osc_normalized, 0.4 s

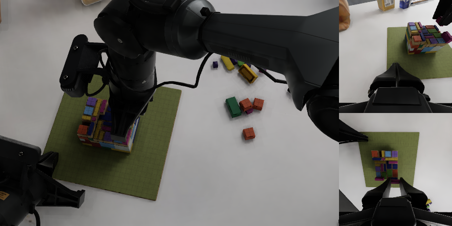R 301 -12 67, 2 7 -100, 88 -47 -2, 22. L 271 133 13, 62 -40 -68, -54 -84 0, 0. Camera 8 -3 688, 39 -9 -92, -27 -96 -2

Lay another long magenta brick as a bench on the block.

[-0.008, 0.011, -0.054, 0.017, 0.007, 0.006, 0.75, 0.000, 0.000, 0.000, 0.000, 0.000, 0.000, 1.00]
